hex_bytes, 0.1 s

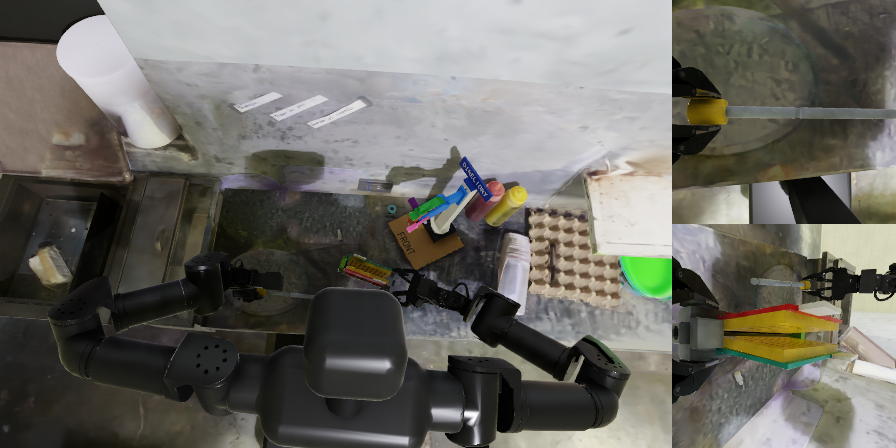R 166 1140 239, -83 43 37, 34 -13 93, 48. L -217 1200 221, 23 97 -2, -10 0 -99, 24. Camera 1284, 1 94 34, 100 -1 0

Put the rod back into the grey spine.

800800800800800800F7E80F7C37F27F5804822FFF
